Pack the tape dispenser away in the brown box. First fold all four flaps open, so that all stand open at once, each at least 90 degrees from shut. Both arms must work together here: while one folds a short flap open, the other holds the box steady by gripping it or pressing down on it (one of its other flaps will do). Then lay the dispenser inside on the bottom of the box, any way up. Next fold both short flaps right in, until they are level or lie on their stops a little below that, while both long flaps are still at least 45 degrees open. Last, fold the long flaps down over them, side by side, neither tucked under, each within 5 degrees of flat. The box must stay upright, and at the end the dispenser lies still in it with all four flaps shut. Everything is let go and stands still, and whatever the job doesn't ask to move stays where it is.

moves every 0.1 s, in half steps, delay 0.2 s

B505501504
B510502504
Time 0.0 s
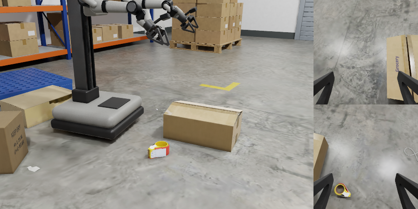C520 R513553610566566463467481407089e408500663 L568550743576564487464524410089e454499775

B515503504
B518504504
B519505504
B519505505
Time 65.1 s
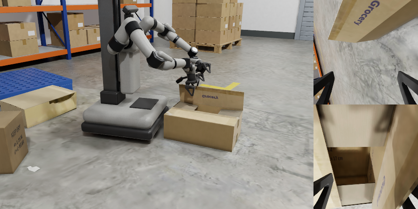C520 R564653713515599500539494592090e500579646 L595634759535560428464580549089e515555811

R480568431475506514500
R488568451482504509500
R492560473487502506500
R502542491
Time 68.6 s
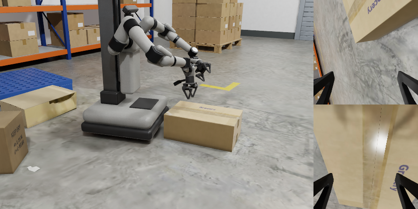C520 R558653698503598480541517590089e499571643 L595634759534560428465580549089e515555811

hold
hold
hold
hold
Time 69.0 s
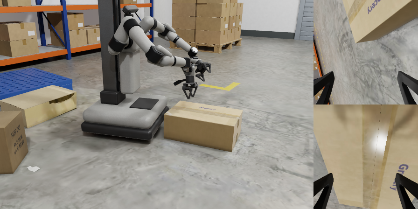C520 R558653698503598480541517590089e499571643 L595634759534560428465580549089e515555811

hold
hold
hold
hold
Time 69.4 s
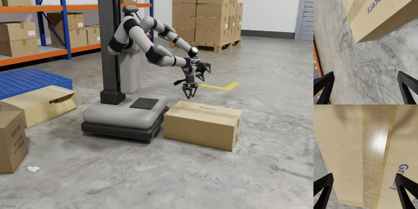C520 R558653698503598480541517590089e499571643 L595634759534560428465580549089e515555811

done
